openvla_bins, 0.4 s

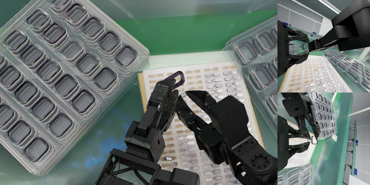R 99 12 762, -39 -50 77, 86 -51 10, 13. L 73 -12 777, 42 -79 45, 22 57 79, 39. Camera 863, 0 -25 -97

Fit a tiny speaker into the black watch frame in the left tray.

127 127 129 128 128 128 28 134 130 128 137 123 132 0
